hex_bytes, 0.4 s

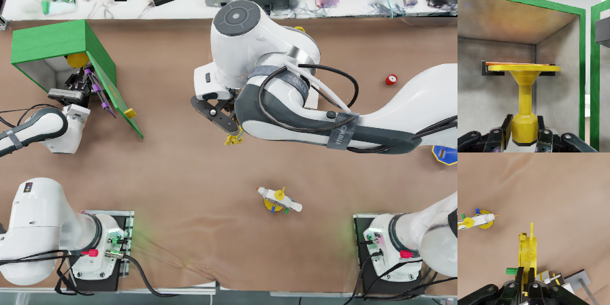R 10 662 319, 2 100 1, -79 1 62, 6. L -586 919 665, 15 -10 98, 99 0 -15, 31. Camera 1051, -2 95 32, 100 2 0

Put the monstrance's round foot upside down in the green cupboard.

800800800800800800FFD7EE7B48BD800800800FFF
